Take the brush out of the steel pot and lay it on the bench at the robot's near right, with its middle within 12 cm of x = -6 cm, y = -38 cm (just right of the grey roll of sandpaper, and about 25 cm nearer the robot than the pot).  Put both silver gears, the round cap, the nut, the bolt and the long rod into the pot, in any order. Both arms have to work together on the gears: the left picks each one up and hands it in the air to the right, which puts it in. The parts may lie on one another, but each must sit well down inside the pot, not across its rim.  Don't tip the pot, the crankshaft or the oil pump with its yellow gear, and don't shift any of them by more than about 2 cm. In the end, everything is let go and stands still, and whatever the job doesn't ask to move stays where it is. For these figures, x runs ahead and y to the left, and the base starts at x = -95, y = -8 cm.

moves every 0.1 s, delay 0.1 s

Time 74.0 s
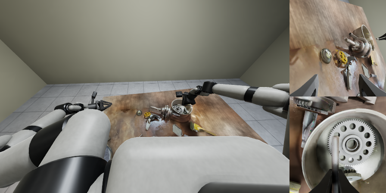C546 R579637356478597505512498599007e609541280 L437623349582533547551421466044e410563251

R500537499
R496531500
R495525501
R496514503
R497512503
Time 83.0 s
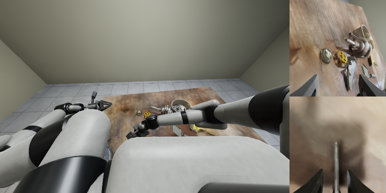C546 R489665303480597484436500577026e573571294 L437623349582533547551421466044e410563251

R499504502
R499503502
R499501501500501500474
R499500501500501500474
R499499501500500500488
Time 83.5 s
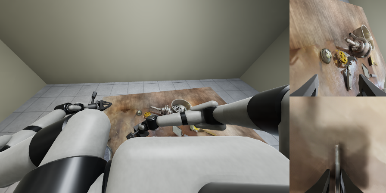C546 R489667303480597483436500577008e573572293 L437623349582533547551421466044e410563251

R499499502
R499499502
hold
R501488501
R501477502
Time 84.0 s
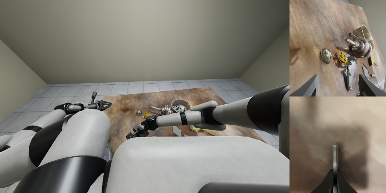C546 R489666303480597484436500577004e573571294 L437623349582533547551421466044e410563251

R502464502
R507460503
R514459508
R519459512
R526462517
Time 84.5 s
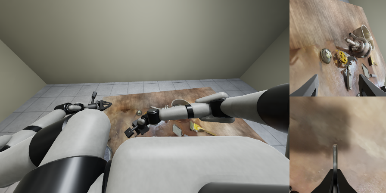C546 R489648304479596483435499576004e578562296 L437623349582533547551421466044e410563251

R531465518
R529472516
R524477512
R513488505
R506496500
